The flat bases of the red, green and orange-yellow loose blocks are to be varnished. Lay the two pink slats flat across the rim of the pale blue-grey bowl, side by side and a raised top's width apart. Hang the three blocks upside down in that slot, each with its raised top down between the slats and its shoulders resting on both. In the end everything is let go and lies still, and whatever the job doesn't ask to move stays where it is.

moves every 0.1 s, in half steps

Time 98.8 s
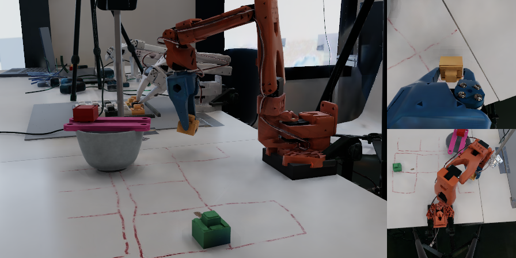C514 R498547437504600502471503404030

R483498515536520573490
R487496515534520571490
R487496517532518572490
R487496517532518574490
R493500513525514564490
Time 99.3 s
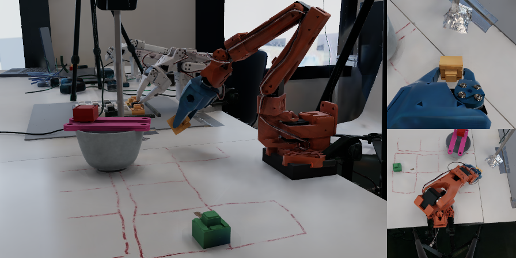C514 R494547441449580532454506411030

R495502510520512555490
R495500508518510549490
R498504506516508543490
R496510506511506531490
R498520506506504522490
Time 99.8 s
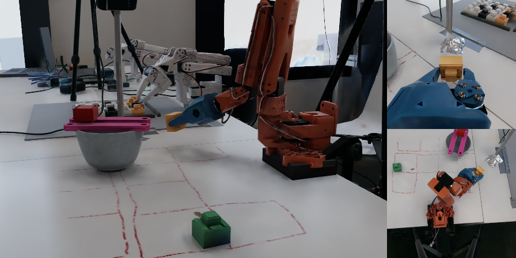C514 R492547444423541548447499415030

R498528504503502512490
R500536502
R500530502
R500524502
R498514500
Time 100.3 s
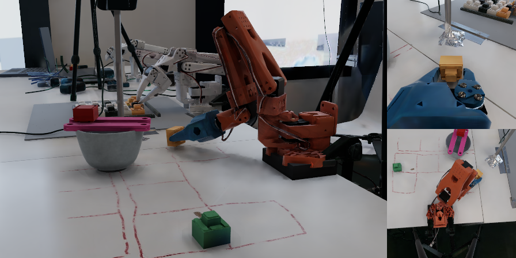C514 R492554444422540549447499415030

R500506500
hold
hold
hold
hold
R498500502502500502514
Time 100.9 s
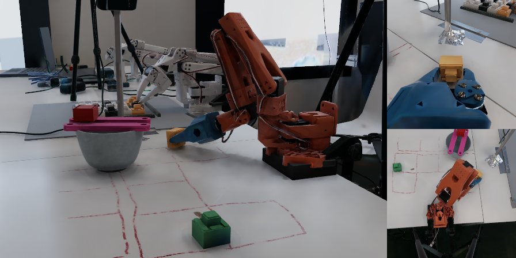C514 R492555444422539549446498416031

R498500502502500502512
R496500496500496500510
R493500491
R497502490493496489500
R502502494488498477500
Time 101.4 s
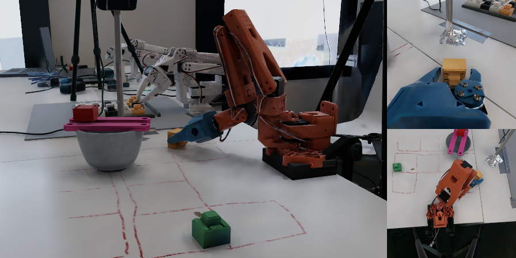C514 R491555444422541548447498415041

R498496498484500471500
R492494501481500467500
R490492501479500464500
R490494501477500460500
R494496500470500448500
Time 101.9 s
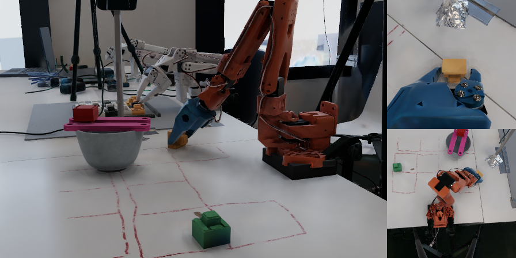C514 R492556443445575536446500416041

R498500498465500437500
R498502498462498433500
R500504496462496429500
R500504496465496435500
R500504496467496440500
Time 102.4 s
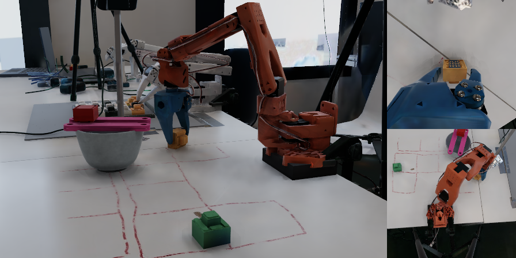C514 R493556443506600501445504416041

R500506496479496460500
R500506496486496475500
R500502496493496489500
hold
hold
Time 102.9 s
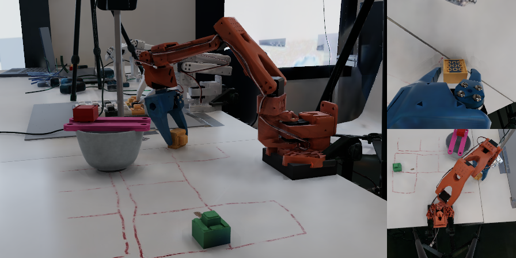C514 R493556443521597492446505416041

hold
hold
hold
hold
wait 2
R502502506500504500460
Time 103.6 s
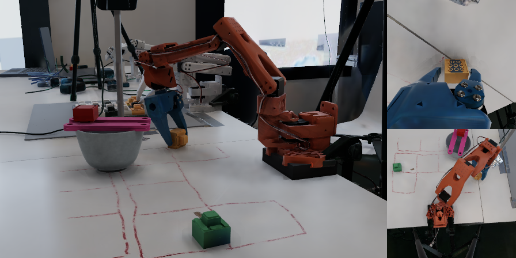C514 R493556442521597492447505415036

R507502511500506500460
R505500510500506500470
R504500506500504500470
R502492504502502506470
R500484504507502511490
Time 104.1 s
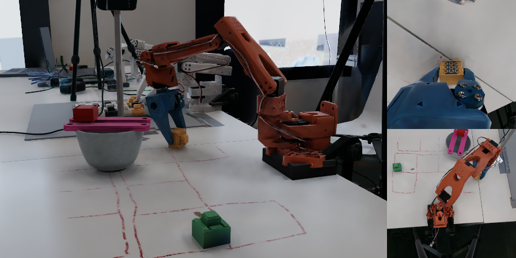C514 R493555443520598493446505416030

R490458501519498533490
R486438495528494550490
R464430477533484566490
R446434458534474575490
R441434445531468580490
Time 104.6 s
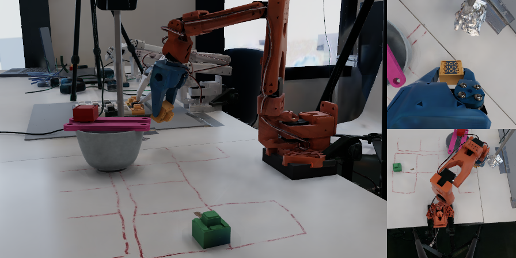C514 R486542439473595516456502410030

R445434438527466582490
R450442432519466583490
R454448427513466583490
R460466425506466578490
R468480426502468572490
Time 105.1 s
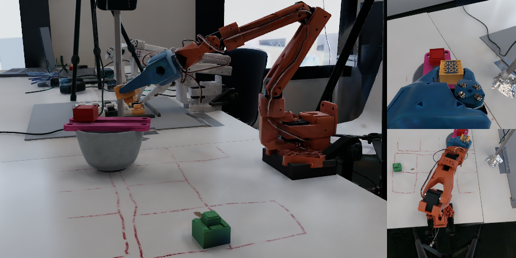C514 R471527419408539508490498401030

R470506452500480546490
R468528477498490520490
R477524492499498508490
R490514497
R496504500
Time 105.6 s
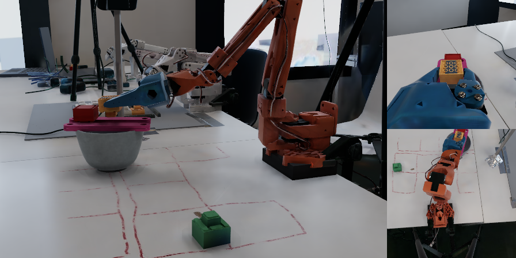C514 R466532415404526502498498400030

hold
R498496500
R498496500
R498496500
hold
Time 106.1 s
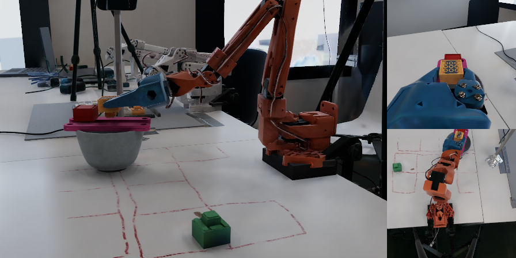C514 R466532415403525502498497400030

hold
hold
hold
R498508500
R496516500502500500490
R498520500
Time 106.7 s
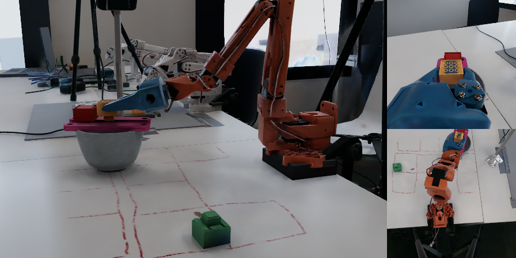C514 R465534415403525502498497400030

R500518500
R500512500
R500504500
hold
hold
R500500500502500500518
